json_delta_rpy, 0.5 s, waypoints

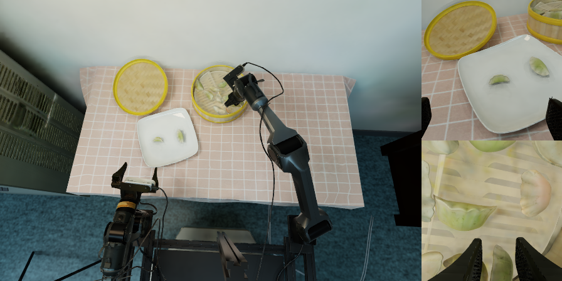R 511 -60 57, 31 2 -95, 62 -77 18, 29. L 172 290 138, 92 -2 -38, -8 -99 -15, 99. Camera 26 34 917, 32 1 -95, 4 -100 0

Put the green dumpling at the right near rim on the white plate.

{"right": {"position": {"x": -4.5, "y": -8.3, "z": -11.7}, "rotation": {"roll": -0.9, "pitch": 1.6, "yaw": 0.0}, "grip": 0.28}, "left": {"position": {"x": 0.0, "y": -0.1, "z": 0.1}}}
